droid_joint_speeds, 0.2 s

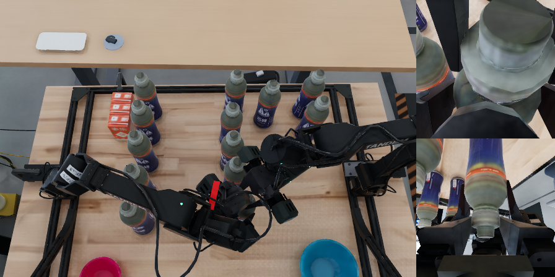R joints 8 82 78 -42 -13 -13, -95 -73 259, -32 64 -70, -89 -45 0, 39. L joints -21 124 117 -50 -38 -44, -97 -72 204, 41 -62 -67, -83 -56 1, 64. Camera -293 4 1018, 42 1 -91, -1 -100 -1

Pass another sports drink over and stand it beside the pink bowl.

[-0.02, 0.02, 0.02, -0.03, -0.03, -0.04, 1.00, 0.00, -0.02, -0.02, 0.02, 0.02, 0.00, 0.71]
